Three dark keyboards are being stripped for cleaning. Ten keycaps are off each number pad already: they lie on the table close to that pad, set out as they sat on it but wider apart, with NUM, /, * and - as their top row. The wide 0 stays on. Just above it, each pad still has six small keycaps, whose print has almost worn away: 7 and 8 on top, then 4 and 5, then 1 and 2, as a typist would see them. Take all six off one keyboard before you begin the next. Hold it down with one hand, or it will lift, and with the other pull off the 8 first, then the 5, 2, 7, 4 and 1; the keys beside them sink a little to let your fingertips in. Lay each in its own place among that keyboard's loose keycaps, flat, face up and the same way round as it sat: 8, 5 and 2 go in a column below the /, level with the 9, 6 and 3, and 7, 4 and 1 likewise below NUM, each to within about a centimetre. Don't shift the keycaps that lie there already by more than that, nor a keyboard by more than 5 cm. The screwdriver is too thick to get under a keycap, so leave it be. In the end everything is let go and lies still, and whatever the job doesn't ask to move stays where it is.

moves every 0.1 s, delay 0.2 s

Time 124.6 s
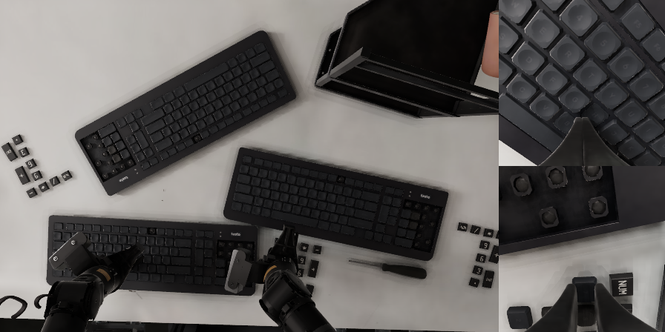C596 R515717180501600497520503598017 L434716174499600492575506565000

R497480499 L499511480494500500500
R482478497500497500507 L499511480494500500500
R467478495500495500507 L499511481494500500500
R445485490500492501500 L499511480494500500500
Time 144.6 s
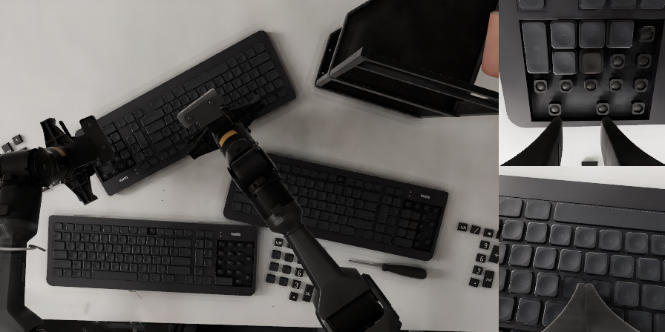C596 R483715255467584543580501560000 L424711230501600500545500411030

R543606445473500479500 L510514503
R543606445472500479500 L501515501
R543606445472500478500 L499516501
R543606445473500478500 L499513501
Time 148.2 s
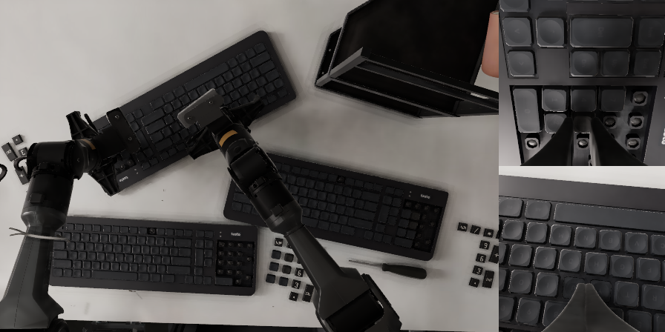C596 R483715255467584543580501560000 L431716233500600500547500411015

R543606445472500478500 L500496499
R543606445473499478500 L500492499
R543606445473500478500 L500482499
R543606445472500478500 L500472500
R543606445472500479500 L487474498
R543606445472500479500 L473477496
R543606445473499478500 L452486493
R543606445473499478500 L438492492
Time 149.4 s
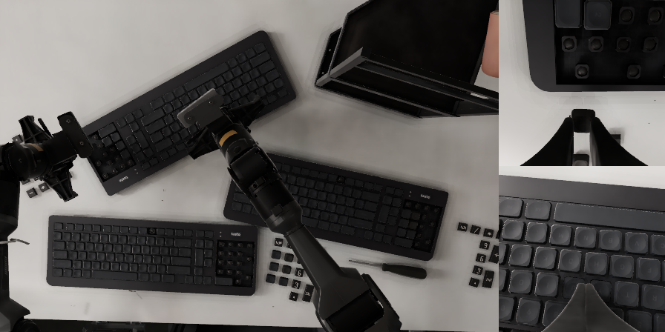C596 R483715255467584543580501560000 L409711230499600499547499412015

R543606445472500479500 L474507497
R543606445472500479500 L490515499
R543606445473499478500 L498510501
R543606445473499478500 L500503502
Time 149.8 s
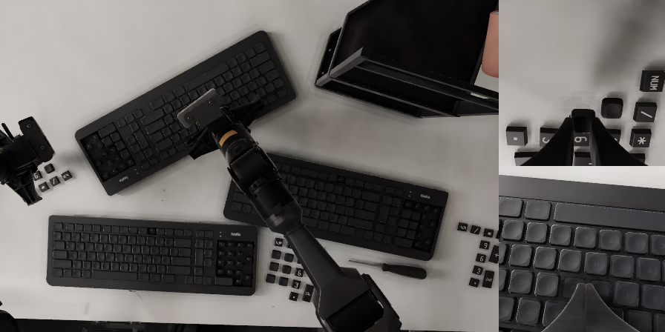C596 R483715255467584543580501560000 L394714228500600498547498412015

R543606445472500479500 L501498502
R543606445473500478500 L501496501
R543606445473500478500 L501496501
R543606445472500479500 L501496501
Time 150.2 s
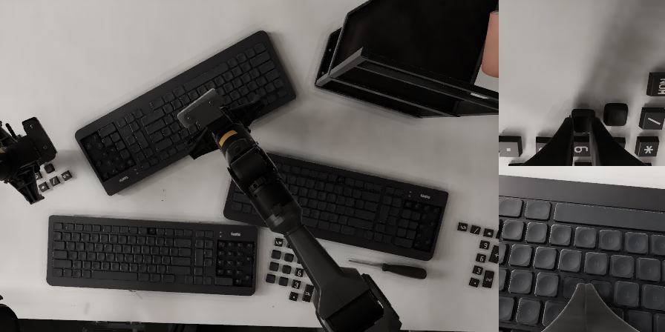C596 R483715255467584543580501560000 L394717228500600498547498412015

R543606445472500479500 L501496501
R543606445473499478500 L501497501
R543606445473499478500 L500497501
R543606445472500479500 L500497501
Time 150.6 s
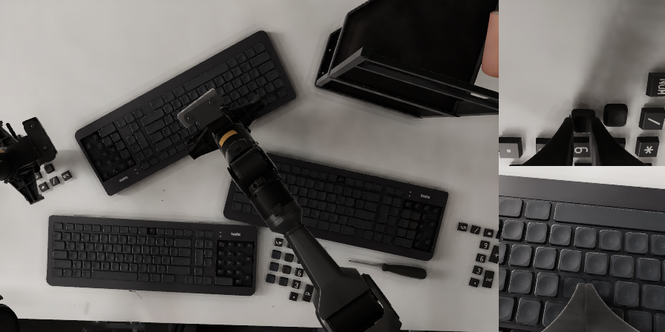C596 R483715255467584543580501560000 L394717228500600498546498411015

R543606445472500478500 L500497501
R543606445473499478500 L500497501
R543606445473500479500
R543606445472500479500
R543606445472500478500
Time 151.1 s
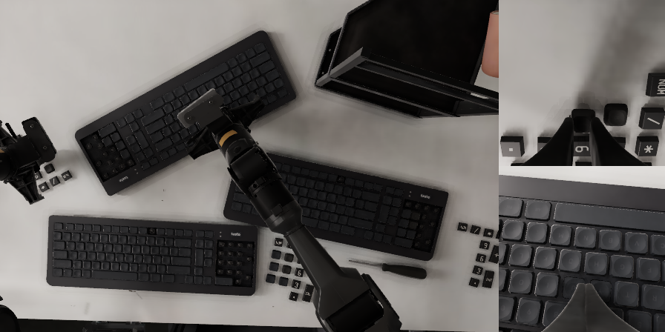C596 R483715255467584543580501560000 L394716228500600498546499411015

R543606445473499478500 L500502501500500499504
R543606445473500479500 L499504502
R543606445472500479500 L499503502500500500514
R543606445472500478500 L498503501500500500509
R543606445473499478500 L500496501
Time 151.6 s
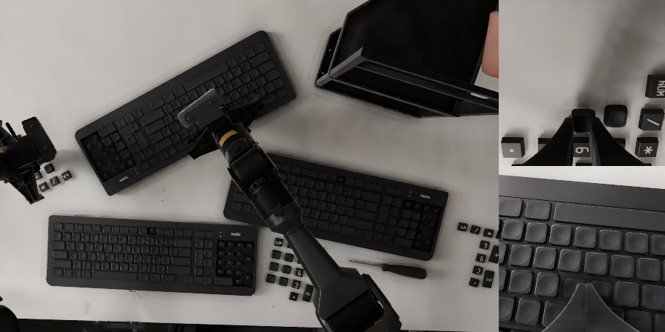C596 R483715255467584543580501560000 L394716228501600499546499411017

R543606445473500479500 L501489501
R543606445472500478500 L514486505500499500507
R543606445472500478500 L527484507499500500507
R543606445472500478500 L546489511
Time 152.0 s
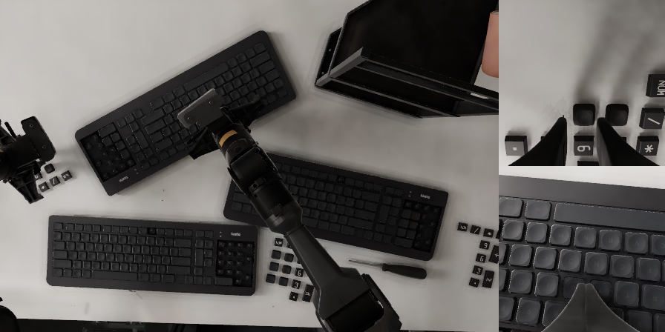C596 R483715255467584543580501560000 L394715229500600499546499411025

R543606445473500479500 L560494514499500500500
R543606445473500479500 L567498515
R543606445473500479500 L568499515
R543606445472500478500 L556503512500498501500
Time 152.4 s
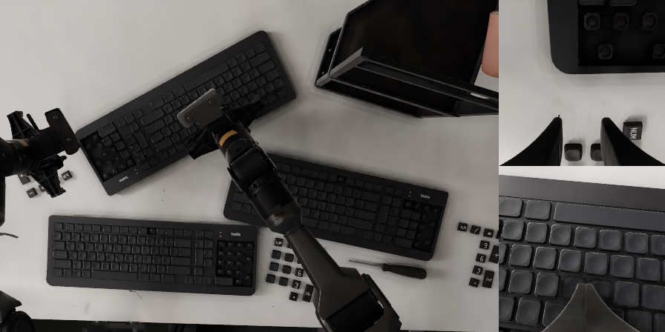C596 R483715255467584543580501560000 L409712233501600500545500411030

R543606445472500478500 L545506510
R543606445472500478500 L524511505
R543606445473500479500 L508515503
R543606445473500479500 L498518501
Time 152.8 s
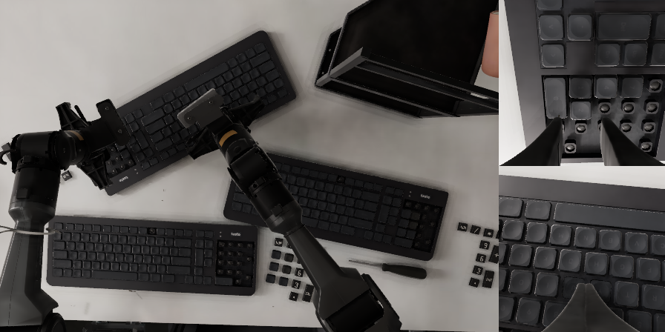C596 R483715255467584543580501560000 L428712236501600500545500411030

R543606445473500478500 L496520500
R543606445472500478500 L497517498
R543606445472500479500 L497513497
R543606445472500478500 L497510497
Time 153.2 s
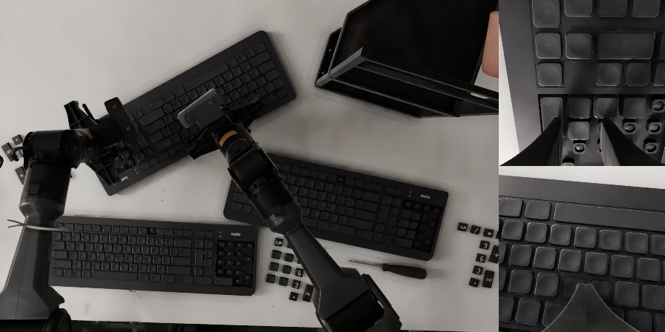C596 R483715255467584543580501560000 L431715237500600501546501411030

R543606445472499478500 L497509497
R543606445472500478500 L498509497
R543606445473500479500 L498509497
R543606445473500479500 L498508498
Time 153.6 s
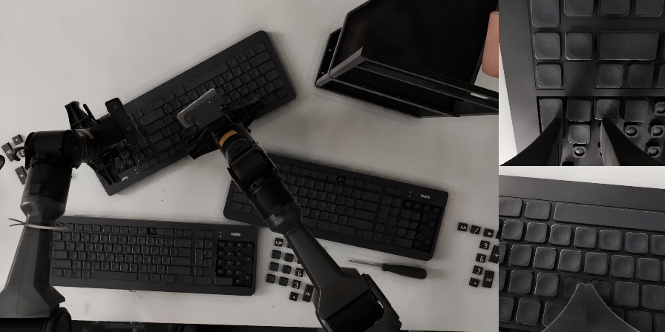C596 R483715255467584543580501560000 L431715237500600501546501411030

R543606445473500479500 L498507498
R543606445472500478500 L499507498
R543606445472499478500 L499498499
R543606445472500478500 L499489500
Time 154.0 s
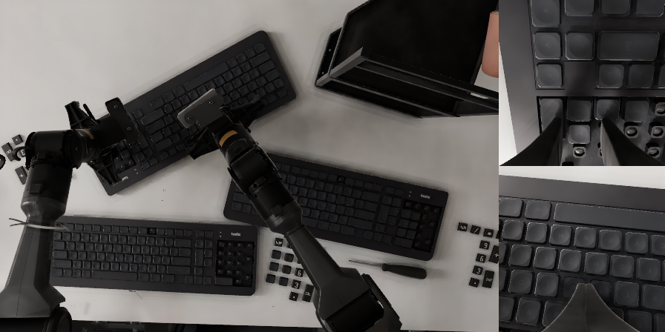C596 R483715255467584543580501560000 L431716237500600501547501412030

R543606445473500478500 L494490499
R543606445473500479500 L488491499
R543606445472500479500 L489497499
R543606445473499478500 L493501500
R543606445473499478500 L498505500
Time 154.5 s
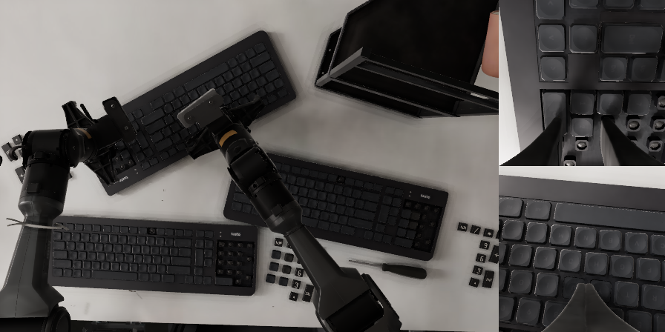C596 R483715255467584543580501560000 L429715237499600500547500412030

R543606445472500479500 L499509499
R543606445472500479500 L500507499
R543606445473499478500 L500506499
R543606445473499478500 L500506499
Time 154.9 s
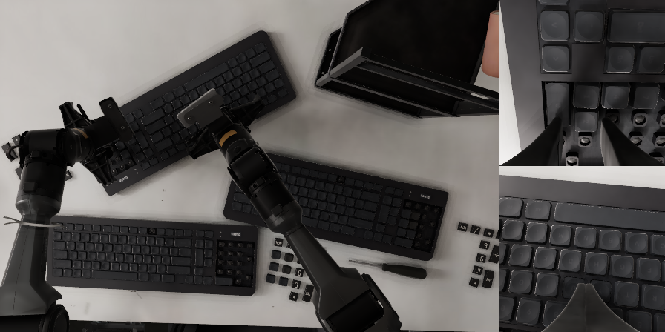C596 R483715255467584543580501560000 L428716237499600500548500412030

R543606445472500479500 L499506499
R543606445472500478500 L500506499
R543606445473499478500 L500506499
R543606445473500479500 L500506499
R543606445472500479500 L500506499
R543606445473499478500 L500497500
R543606445473499478500 L500487500
R543606445472500478500 L505489500
R543606445472500478500 L510490501
R543606445473500479500 L509494501
R543606445473500479500 L507498501
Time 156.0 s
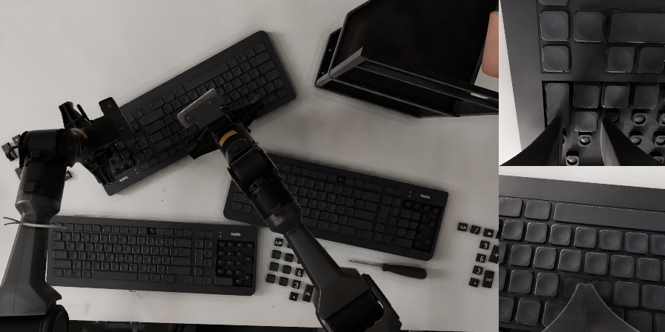C596 R483715255467584543580501560000 L428716237499600500547500412030

R543606445473500478500 L505503500
R543606445472500478500 L504508500
R543606445472500478500 L503507499
R543606445472500478500 L503506499
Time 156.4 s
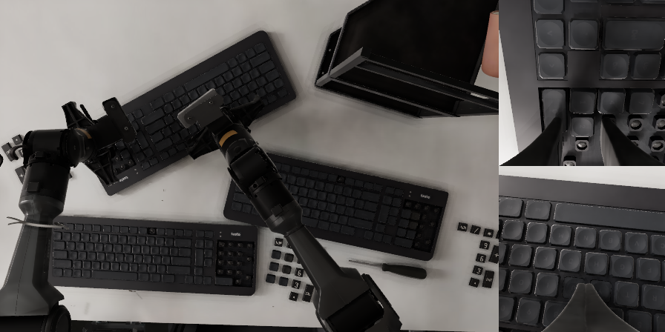C596 R483715255467584543580501560000 L429716237499600500547500412030

R543606445472500479500 L503506499
R543606445473500479500 L503506499
R543606445473499478500 L503506499
R543606445473500479500 L503506499
R543606445472500479500 L503506499
R543606445472500478500 L503506499
R543606445473499478500 L502503500500500500469
R543606445473500479500 L500500500500500500469
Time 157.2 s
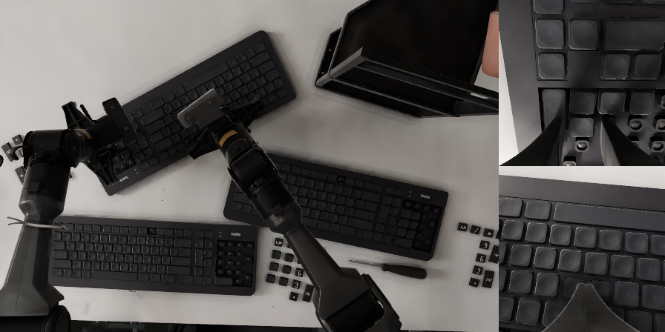C596 R483715255467584543580501560000 L429716237499600500547501412030

R543606445472500479500 L500500498499500499484
R543606445472499478500 L500499499499500499485
R543606445472499478500 L501499499499500499485
R543606445473500478500 L501500499499500499485
R543606445472500479500 L501495499
R543606445472500479500 L501491499499501499490
R543606445473499478500 L501480499
R543606445473500478500 L501470500
R543606445472500479500 L488472498
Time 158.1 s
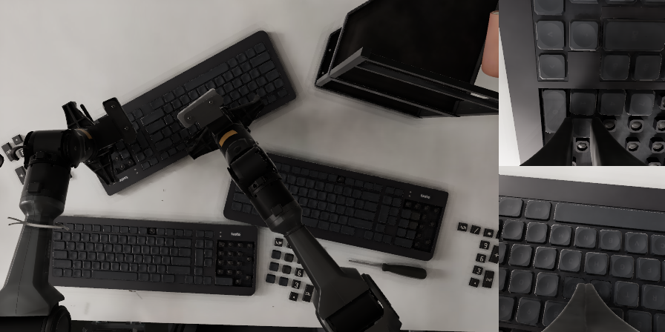C596 R483715255467584543580501560000 L429716237499600500547501412015

R543606445472500479500 L474475497
R543606445473500478500 L451484497
R543606445473499478500 L437491497
R543606445472500479500 L429491497
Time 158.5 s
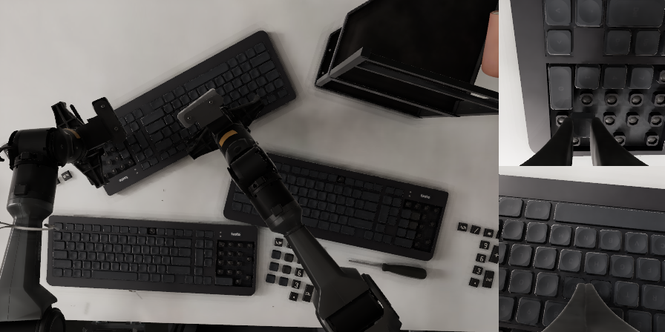C596 R483715255467584543580501560000 L424712236499600498547499412015

R543606445472500479500 L428493496500501499490
R543606445473499478500 L441496496
R543606445473499478500 L453498496
R543606445472500479500 L474506498
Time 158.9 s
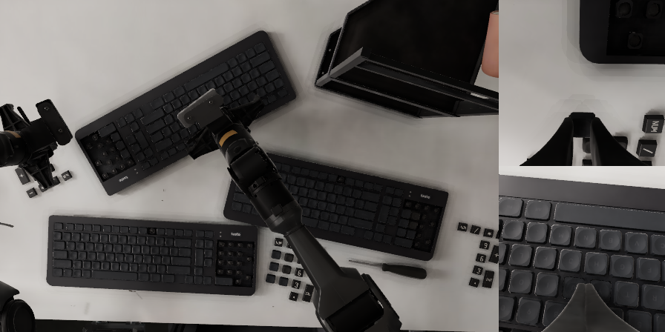C596 R483715255467584543580501560000 L400712235498600499548500412015

R543606445472500479500 L491514500
R543606445473499478500 L499509502
R543606445473499478500 L502502504
R543606445472500479500 L503496504
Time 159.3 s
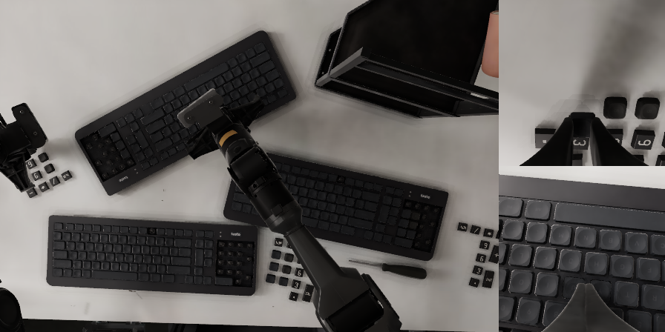C596 R483715255467584543580501560000 L390716233499600497548497412015

R543606445473500479500 L503494504
R543606445473499478500 L503494504
R543606445472500478500 L503494504
R543606445472500478500 L503495503
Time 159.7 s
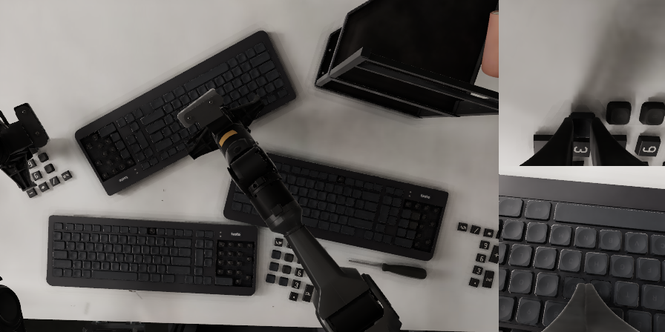C596 R483715255467584543580501560000 L390717233499600497547497412015

R543606445473500478500 L501495503
R543606445473499479500 L500495503
R543606445472500479500 L500495502
R543606445473500478500 L500496502
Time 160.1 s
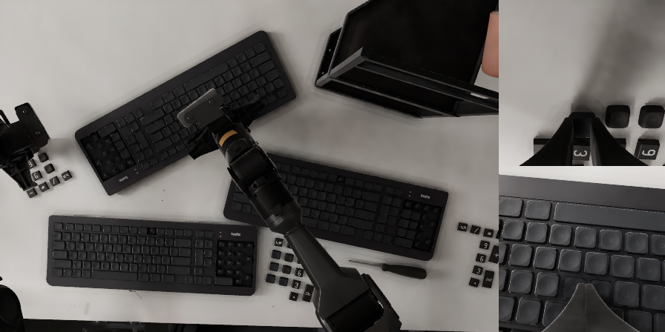C596 R483715255467584543580501560000 L391717234501600497547497412015

R543606445473500479500 L499497502
R543606445472500479500 L499497501
R543606445472500478500 L500498501
R543606445472499478500
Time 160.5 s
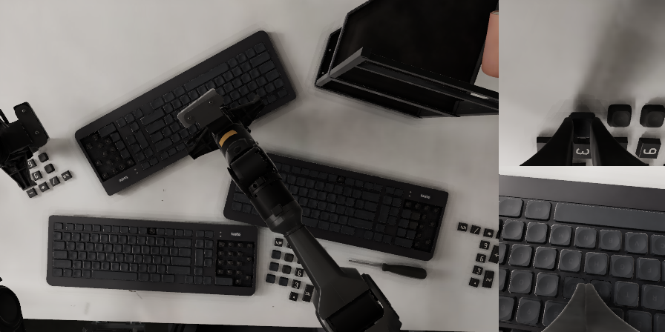C596 R483715255467584543580501560000 L390717234500600498547498412015

R543606445473500478500
R543606445473500479500
R543606445472500479500 L500504498
R543606445472499478500 L500508498
R543606445473500478500 L500507498500500499514
R543606445473500479500 L500505497499500499509
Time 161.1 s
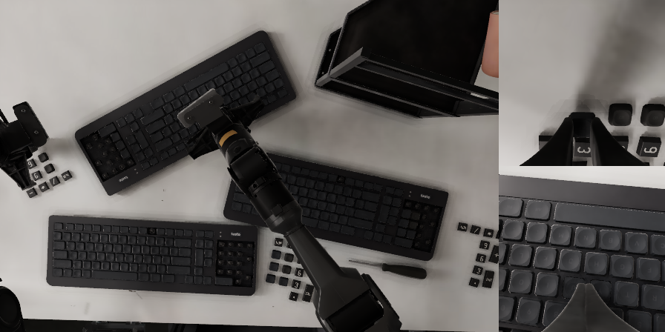C596 R483715255467584543580501560000 L390716234500600499547499412015

R543606445472500479500 L503497496499500499505
R543606445472500478500 L504490496
R543606445473500478500 L516487496499500500507
R543606445472500479500 L528487494498500499507
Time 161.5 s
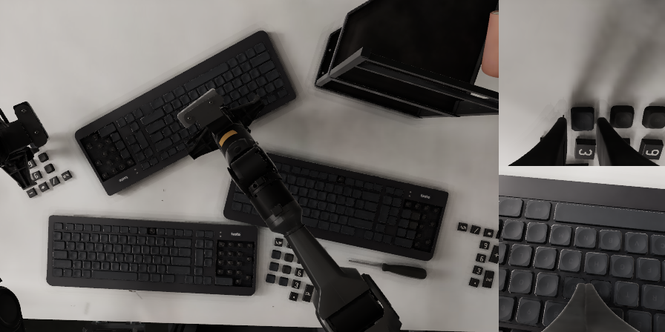C596 R483715255467584543580501560000 L391717235500600499547499412024

R543606445472500479500 L548493491
R543606445473499478500 L562500489497499499500
R543606445473499478500 L569504489
R543606444472500479500 L569504491
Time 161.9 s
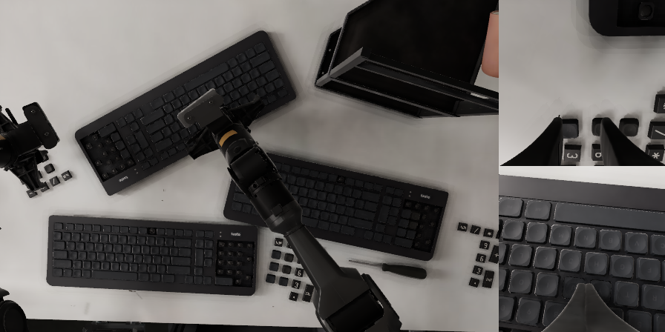C596 R483715255467584543580501560000 L397711235500600501546501411030

R543606445472500479500 L567503493
R543606445473500478500 L565503492
R543606445473499478500 L554507493500499501500
R543606445472500479500 L544510493
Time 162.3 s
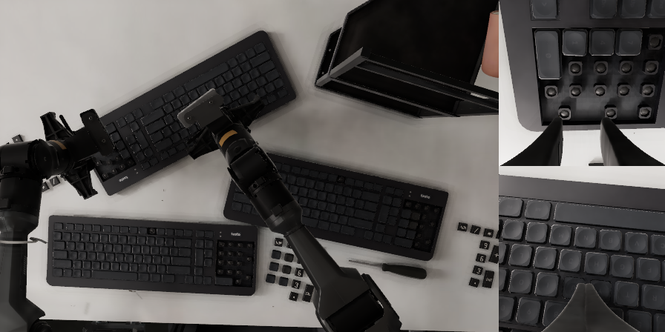C596 R483715255467584543580501560000 L424711231501600499546499411030

R543606445472500479500 L524513495
R543606445473499478500 L508514496
R543606445473499478500 L498516497
R543606445472500479500 L496519496
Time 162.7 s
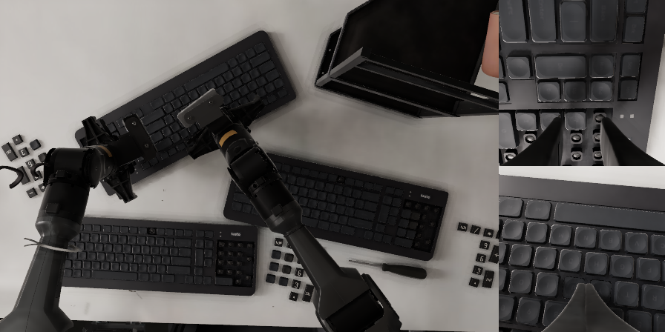C596 R483715255467584543580501560000 L439713230501600500545499411030

R543606445472500479500 L496518495
R543606445473499478500 L496515494
R543606445473499478500 L496512494498499502500
R543606445472500479500 L496510495
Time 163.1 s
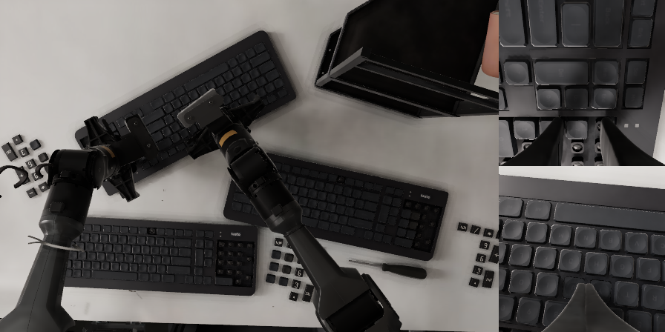C596 R483715255467584543580501560000 L439715230500600501546501411030

R543606445472500479500 L496510495
R543606445473499478500 L496509494497500501500
R543606445473499478500 L497508495
R543606445472500479500 L498508495
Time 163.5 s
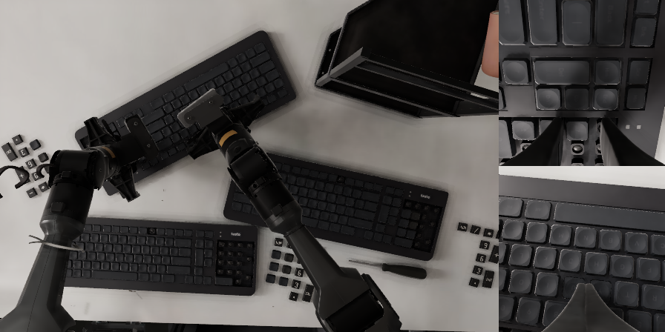C596 R483715255467584543580501560000 L439715230500600502546502411030

R543606445472500479500 L498507495
R543606445473499478500 L498507495
R543606445473499478500 L499498498
R543606445472500479500 L499489500
R543606445472500479500 L494490500
R543606445473499478500 L490492502
R543606445473499478500 L491496503
R543606445472500478500 L495501503
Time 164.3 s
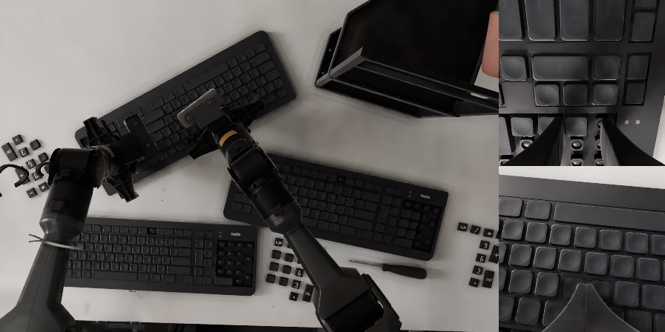C596 R483715255467584543580501560000 L438715230499600500546500411030

R543606445472500478500 L498504503
R543606445473500479500 L499508502
R543606445473500479500 L499507502
R543606445473500479500 L499506502
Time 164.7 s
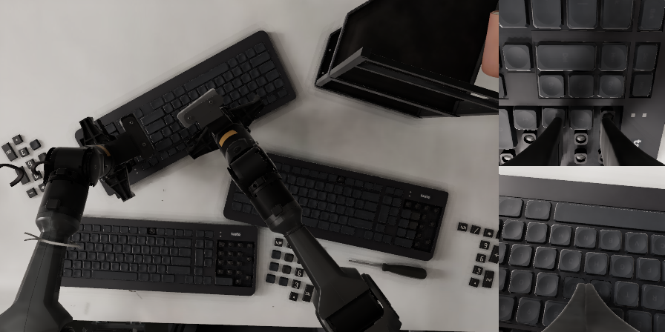C596 R483715255467584543580501560000 L437716230499600499547500412030

R543606445472499478500 L499506501
R543606445472499478500 L499506501
R543606445472500478500 L499506502
R543606445472500479500 L499506502
R543606445472500479500 L499506501
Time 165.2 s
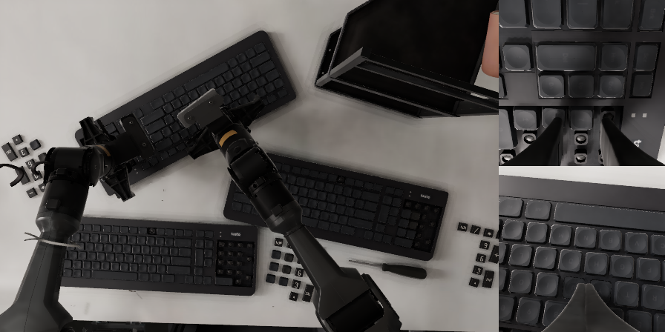C596 R483715255467584543580501560000 L437716230499600499547500412030

R543606445473499478500 L499506502
R543606445473500478500 L499497501
R543606445472500479500 L500489500
R543606445472500479500 L504490501
R543606445473499478500 L509491503
R543606445473499478500 L509495504
R543606445472500479500 L507499503
R543606445472500479500 L505504503
R543606445473499478500 L504508502
R543606445473499478500 L504507501
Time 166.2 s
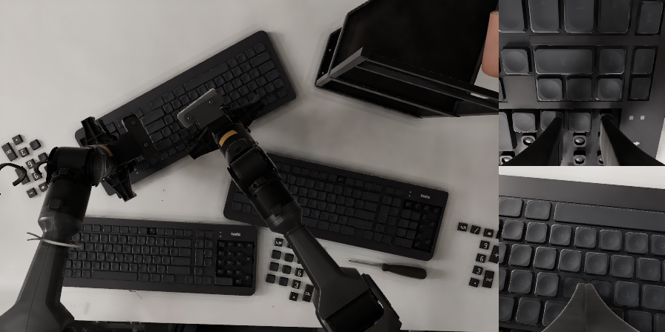C596 R483715255467584543580501560000 L437715230498600499546500411030

R543606445473500479500 L504506501
R543606445473500479500 L504506501
R543606445472500478500 L504506501
R543606445472500478500 L504506501
R543606445472500478500 L504506501
R543606445473500479500 L504506501
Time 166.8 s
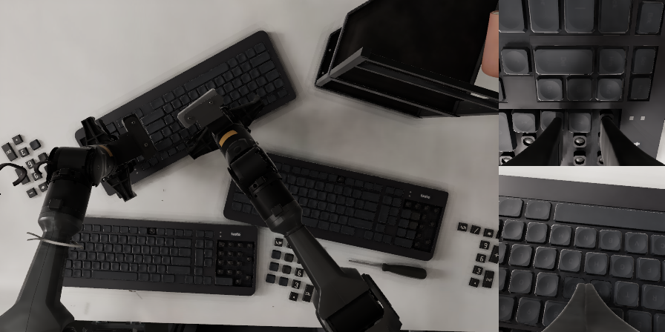C596 R483715255467584543580501560000 L437716230498600499546500411030

R543606445473500479500 L504506502
R543606445472500478500 L502503501500500499470
R543606445472500478500 L499499501500500500470
R543606445472500478500 L501500499499500499484
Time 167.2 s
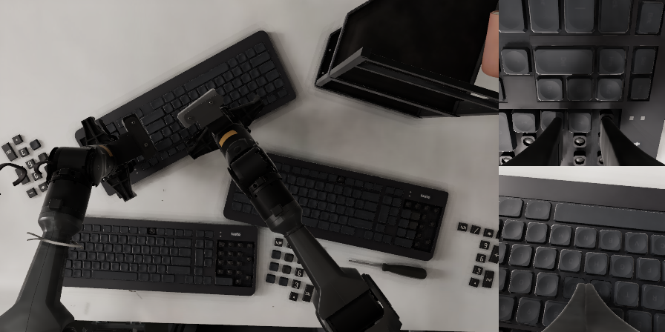C596 R483715255467584543580501560000 L437716230498600500546501411023

R543606445473500479500 L501500498499500499486
R543606445473500479500 L501500499499500499486
R543606445473500479500 L501500499499500499486
R543606445472500478500 L501496499
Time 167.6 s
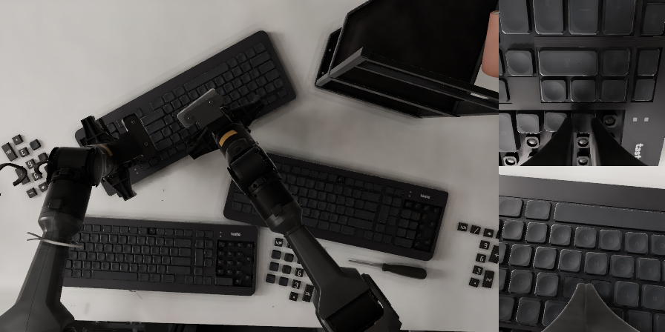C596 R483715255467584543580501560000 L437716231498600500546501411015

R543606445472500478500 L501492499
R543606445472500478500 L501482500
R543606445473500479500 L501473499
R543606445473500479500 L489475497
R543606445472500478500 L476477495
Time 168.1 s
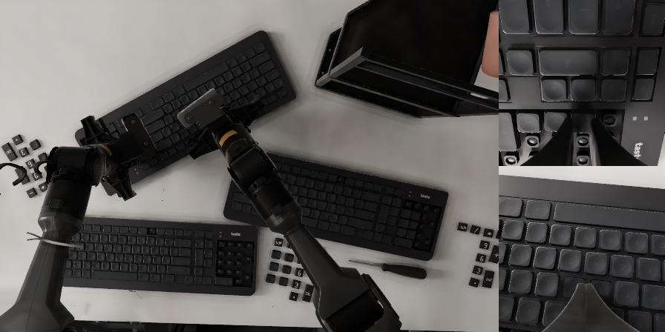C596 R483715255467584543580501560000 L437715231498600500546500411015

R543606445472499478500 L456485493
R543606445473500479500 L443491493
R543606445473500479500 L436492491
R543606445473500478500 L435491493503500498490
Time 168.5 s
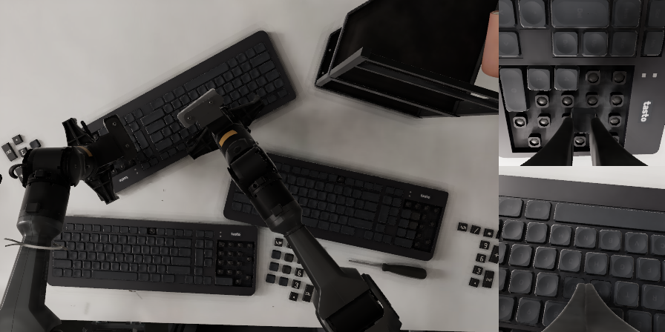C596 R483715255467584543580501560000 L430712229498600497546498411015

R543606445472500478500 L446492496503500498490
R543606445472500478500 L456495498503500499490
R543606445472500478500 L475505503504501499490
R543606445472500479500 L489513506504501499490
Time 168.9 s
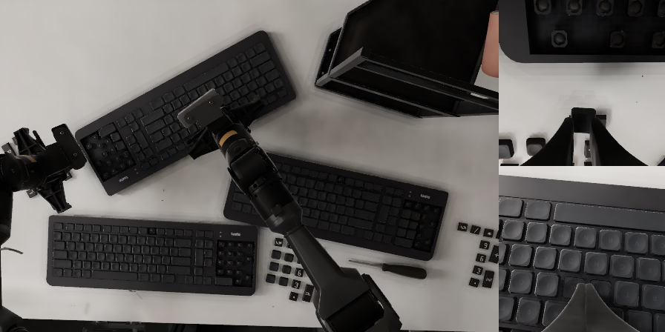C596 R483715255467584543580501560000 L406713224500600495548496412015

R543606445473500479500 L497509508504501500490
R543606445473499478500 L501502507503500500490
R543606445472500478500 L502496506
R543606445472500479500 L502494505
